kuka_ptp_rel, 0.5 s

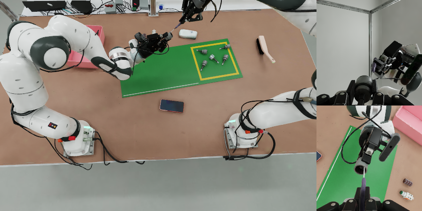R joints 22 -8 10 -111 29 116 -98, 434 -123 446, -1 48 -87, 86 45 24, 10. L joints -27 30 -16 -124 -140 82 73, 414 -53 366, 12 -82 56, 0 57 82, 30. Camera -174 26 1018, 31 -2 -95, -4 -100 1

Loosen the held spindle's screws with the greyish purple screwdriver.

R: PTP_REL {A1 -1.46, A2 6.82, A3 -1.11, A4 9.49, A5 0.90, A6 -11.30, A7 15.10}
R: GRIP(0.3)
L: PTP_REL {A1 0.83, A2 0.17, A3 -0.24, A4 0.63, A5 0.64, A6 0.37, A7 -8.11}
L: GRIP(0.4)
